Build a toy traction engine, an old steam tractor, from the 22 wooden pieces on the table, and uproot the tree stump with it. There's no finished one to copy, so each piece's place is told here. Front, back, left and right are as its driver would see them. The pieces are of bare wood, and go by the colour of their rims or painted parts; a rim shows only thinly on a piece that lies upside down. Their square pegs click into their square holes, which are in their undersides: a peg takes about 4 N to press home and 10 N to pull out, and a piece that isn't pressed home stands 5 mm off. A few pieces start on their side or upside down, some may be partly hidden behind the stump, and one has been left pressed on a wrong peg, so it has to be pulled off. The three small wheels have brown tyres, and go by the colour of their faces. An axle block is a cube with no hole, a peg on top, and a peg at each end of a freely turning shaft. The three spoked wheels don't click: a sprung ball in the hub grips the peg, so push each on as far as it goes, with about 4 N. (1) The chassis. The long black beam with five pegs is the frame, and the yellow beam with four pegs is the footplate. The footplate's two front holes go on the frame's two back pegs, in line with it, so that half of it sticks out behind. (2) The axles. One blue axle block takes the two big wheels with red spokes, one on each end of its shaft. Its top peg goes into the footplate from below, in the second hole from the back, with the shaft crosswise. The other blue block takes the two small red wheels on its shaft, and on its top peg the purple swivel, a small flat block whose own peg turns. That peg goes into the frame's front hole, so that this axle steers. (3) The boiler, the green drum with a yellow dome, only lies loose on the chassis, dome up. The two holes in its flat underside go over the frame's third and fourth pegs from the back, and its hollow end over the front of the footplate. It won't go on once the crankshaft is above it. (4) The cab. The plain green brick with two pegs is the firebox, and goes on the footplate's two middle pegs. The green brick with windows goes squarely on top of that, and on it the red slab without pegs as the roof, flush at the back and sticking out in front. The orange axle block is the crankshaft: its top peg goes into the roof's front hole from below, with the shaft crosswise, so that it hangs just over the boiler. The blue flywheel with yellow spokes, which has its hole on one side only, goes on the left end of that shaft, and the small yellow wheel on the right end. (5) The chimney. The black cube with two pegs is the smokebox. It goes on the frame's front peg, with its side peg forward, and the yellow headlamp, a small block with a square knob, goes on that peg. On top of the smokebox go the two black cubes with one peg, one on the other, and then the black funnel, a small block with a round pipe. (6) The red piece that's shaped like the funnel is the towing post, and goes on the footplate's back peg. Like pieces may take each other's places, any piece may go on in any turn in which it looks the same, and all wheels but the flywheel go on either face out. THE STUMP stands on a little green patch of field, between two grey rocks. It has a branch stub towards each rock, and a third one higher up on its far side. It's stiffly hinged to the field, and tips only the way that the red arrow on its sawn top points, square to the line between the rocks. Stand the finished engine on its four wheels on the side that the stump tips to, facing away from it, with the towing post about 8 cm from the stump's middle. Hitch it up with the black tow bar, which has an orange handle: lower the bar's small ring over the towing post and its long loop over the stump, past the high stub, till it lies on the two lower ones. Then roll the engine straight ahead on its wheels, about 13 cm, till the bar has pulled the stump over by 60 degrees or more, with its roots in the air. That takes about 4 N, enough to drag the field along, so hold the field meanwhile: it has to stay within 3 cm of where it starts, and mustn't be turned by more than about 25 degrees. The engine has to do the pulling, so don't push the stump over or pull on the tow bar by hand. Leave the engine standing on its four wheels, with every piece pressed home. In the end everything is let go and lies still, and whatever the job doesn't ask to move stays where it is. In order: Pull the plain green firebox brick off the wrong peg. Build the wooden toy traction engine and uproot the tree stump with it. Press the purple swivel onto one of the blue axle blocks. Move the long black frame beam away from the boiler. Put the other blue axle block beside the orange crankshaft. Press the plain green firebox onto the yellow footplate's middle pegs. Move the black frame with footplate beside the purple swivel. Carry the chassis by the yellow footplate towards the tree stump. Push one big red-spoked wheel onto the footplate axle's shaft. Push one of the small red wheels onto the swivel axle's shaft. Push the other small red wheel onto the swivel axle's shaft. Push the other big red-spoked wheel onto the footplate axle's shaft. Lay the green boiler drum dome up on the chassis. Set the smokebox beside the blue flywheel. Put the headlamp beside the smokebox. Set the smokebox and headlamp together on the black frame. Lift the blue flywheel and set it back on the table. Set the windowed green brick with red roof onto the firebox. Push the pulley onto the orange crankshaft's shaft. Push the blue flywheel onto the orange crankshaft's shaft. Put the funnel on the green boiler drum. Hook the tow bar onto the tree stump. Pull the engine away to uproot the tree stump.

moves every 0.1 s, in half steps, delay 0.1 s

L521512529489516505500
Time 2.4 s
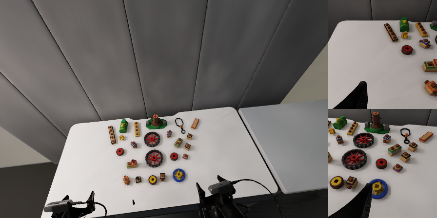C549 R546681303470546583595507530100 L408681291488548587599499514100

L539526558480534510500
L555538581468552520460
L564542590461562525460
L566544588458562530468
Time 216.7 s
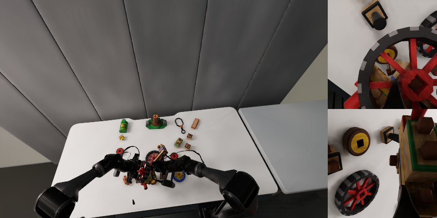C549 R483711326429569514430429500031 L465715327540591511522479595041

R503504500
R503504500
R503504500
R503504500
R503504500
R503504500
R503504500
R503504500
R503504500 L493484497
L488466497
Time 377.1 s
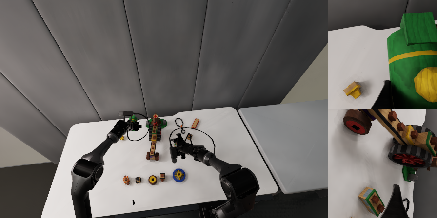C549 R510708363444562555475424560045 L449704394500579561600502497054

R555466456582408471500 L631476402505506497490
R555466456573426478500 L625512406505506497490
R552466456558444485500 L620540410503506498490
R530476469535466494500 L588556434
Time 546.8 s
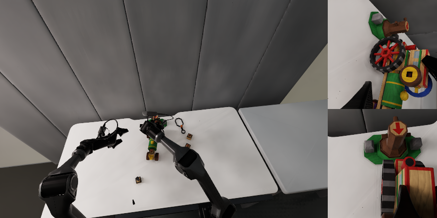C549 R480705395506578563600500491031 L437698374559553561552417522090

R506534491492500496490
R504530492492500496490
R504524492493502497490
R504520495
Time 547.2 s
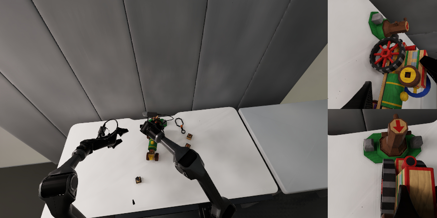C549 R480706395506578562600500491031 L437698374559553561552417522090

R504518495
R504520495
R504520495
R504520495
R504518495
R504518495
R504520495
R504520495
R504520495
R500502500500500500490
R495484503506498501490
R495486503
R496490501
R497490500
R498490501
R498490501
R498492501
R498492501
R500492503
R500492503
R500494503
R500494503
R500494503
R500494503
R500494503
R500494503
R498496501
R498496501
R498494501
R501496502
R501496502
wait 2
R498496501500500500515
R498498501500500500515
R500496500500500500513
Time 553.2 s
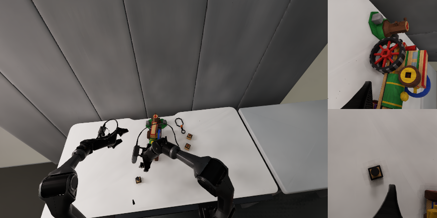C549 R464710333448585500498499600053 L437698374559553561552417522090

R482650447498456497500
R488626467500472497500
R494576485500488497500
R495540493
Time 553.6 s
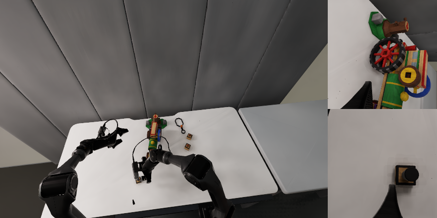C549 R461732324451586485471500596053 L437698374559553561552417522090

R498516497
R499510498
R500510497
R500510497
R500510497
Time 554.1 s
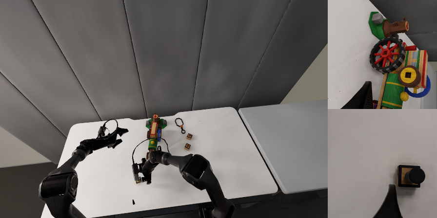C549 R461735324451586485470499595053 L437698374559553561552417522090

R502508496
R502506496
hold
hold
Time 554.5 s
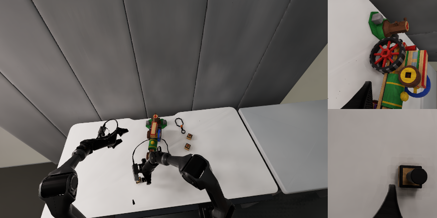C549 R461736324451586485471500596053 L437698374559553561552417522090

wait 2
R492514499
R482528496
R474540494
R468542496
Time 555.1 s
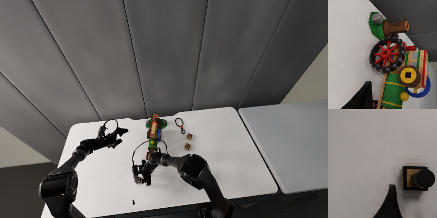C549 R460740323453587484471501596053 L437698374559553561552417522090

R468532500
R471522504
R479508505
R486498508
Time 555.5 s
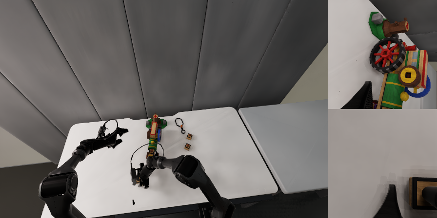C549 R457746321453587484471502596053 L437698374559553561552417522090

R490492507
R490492507
R490492507
R492492506
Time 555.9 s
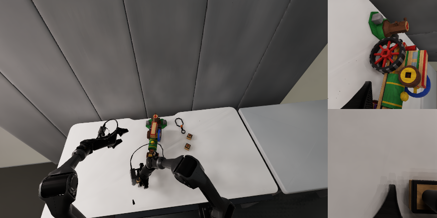C549 R456747321453587484471501596053 L437698374559553561552417522090

R493494505502500503460
R497496502501500502460
R497498502501500502461
R498498501501500502470
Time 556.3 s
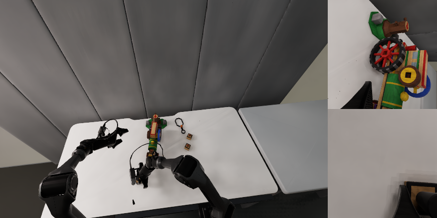C549 R456746322452586485471500596031 L437698374559553561552417522090

R500498500500500500470
R500498500500500500470
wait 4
R502482499
R502464499
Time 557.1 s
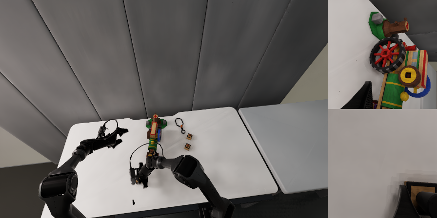C549 R455746322451586485471500596031 L437698374559553561552417522090

R513416511500508503490
R524372517498516504490
R543350529498528504490
R562350539496538501490
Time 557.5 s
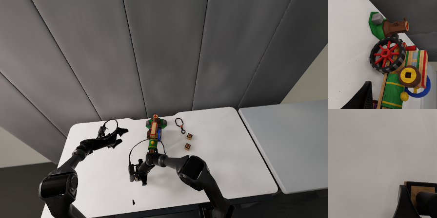C549 R456732324448585489476498597031 L437698374559553561552417522090

R582366552493550497490
R592378560492560496490
R604392571494570495490
R613404579494576495490
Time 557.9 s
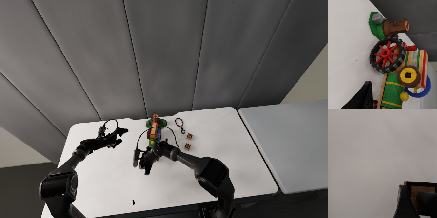C549 R466708333446584502504500600031 L437698374559553561552417522090

R621420591495584496490
R627430596496590498490
R632444602499594498490
R636454604499598498490
